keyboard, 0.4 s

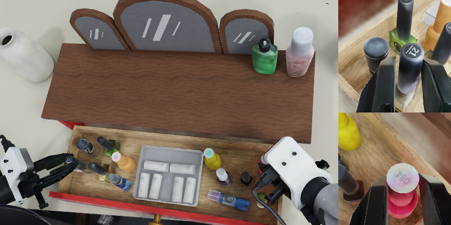R 17 639 150, -54 59 60, 75 1 67, 17. L -331 624 167, 75 44 49, 55 0 -84, 15. Camera 709, -21 91 36, 97 23 0

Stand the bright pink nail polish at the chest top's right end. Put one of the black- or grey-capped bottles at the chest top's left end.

R> d1 r87 s4 x17 L> r86 w1 x15
